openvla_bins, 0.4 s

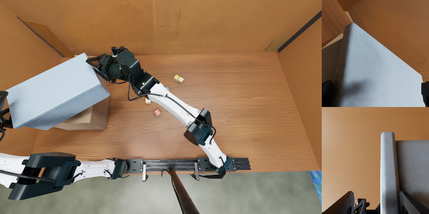R -272 -166 512, -96 -25 10, 1 33 94, 43. L -544 -16 452, 3 -76 65, 47 -56 -68, 88. Camera 788, -2 -33 -94

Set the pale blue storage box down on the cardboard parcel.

136 118 117 132 127 136 120 120 131 124 119 108 128 240
